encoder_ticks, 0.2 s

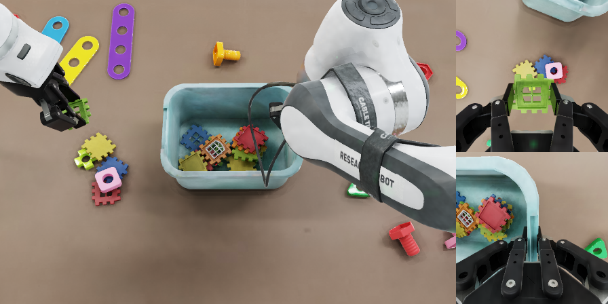R joints 15 9 12 -117 5 129 22, 507 -110 100, -1 12 -99, 6 -99 -12, 14. L joints -9 -11 -4 -128 -17 119 66, 485 274 181, 1 -24 -97, -92 -37 8, 50. Camera 150 0 856, 38 2 -93, 6 -100 1
2223,2146,2190,712,2108,3511,2300,14,1946,1925,1997,588,1858,3404,2793,50

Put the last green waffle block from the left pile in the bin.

2223,2146,2190,712,2108,3511,2300,0,1925,1950,1958,611,1887,3414,2679,35
